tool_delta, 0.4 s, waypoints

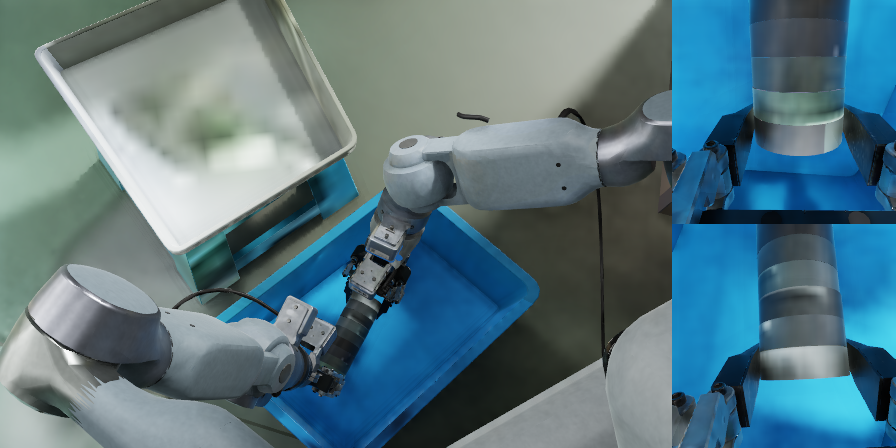R 44 1322 264, -23 87 -44, -88 1 48, 52. L -16 1325 151, 29 96 2, 86 -25 -45, 52. Camera 1380, 0 96 29, 100 0 0

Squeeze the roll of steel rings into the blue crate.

R496501528501503499459 L510492527499503501459
